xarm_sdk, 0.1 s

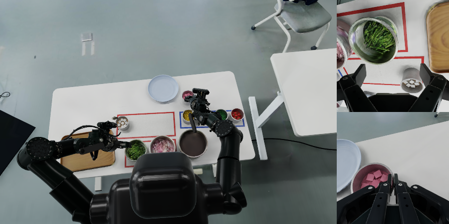R 597 -227 82, 70 -4 -71, -16 -98 -11, 7. L 301 190 168, 18 -20 -96, 16 97 -17, 87. Camera -36 -47 1313, 40 -1 -91, -7 -100 -2
right.set_servo_cartesian([597.1, -227.4, 81.7, -171.5, -43.9, -15.4])
right.set_gripper_position(70)
left.set_servo_cartesian([300.8, 190.3, 168.3, -169.7, 12.1, 172.6])
left.set_gripper_position(834)

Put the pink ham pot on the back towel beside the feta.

right.set_servo_cartesian([599.9, -229.4, 90.5, -171.1, -44.3, -15.8])
right.set_gripper_position(0)
left.set_servo_cartesian([300.8, 190.4, 168.4, -169.8, 12.1, 172.5])
left.set_gripper_position(850)
